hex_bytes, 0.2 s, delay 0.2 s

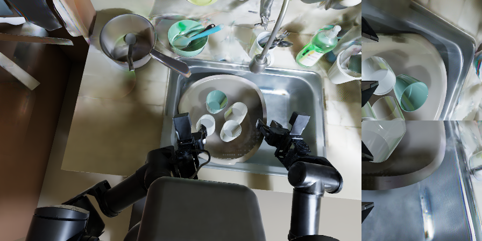R 354 900 240, -16 68 72, 96 26 -3, 57. L 60 830 195, 14 74 66, 96 -26 8, 56. Camera 985, 2 96 27, 100 -2 0

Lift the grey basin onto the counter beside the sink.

8008048478008008007878008008008008008007A9
